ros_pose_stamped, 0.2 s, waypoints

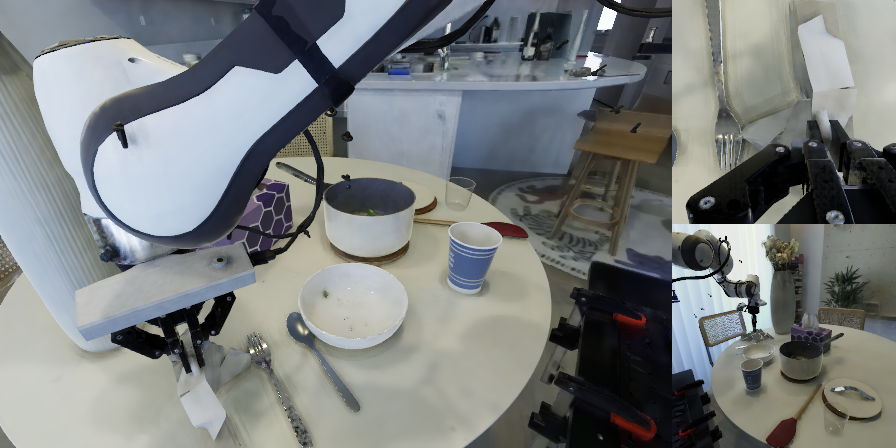R 613 378 83, -4 2 -100, 44 90 0, 9. Camera 300 504 435, 50 -71 -50, -82 -57 -2
pose: {position: {x: 0.6130, y: 0.3782, z: 0.0831}, orientation: {x: -0.223, y: -0.974, z: -0.006, w: 0.024}}
gripper: {position: 0.0085}

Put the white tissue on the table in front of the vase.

pose: {position: {x: 0.6364, y: 0.3884, z: 0.0781}, orientation: {x: -0.217, y: -0.976, z: -0.001, w: 0.004}}
gripper: {position: 0.0000}
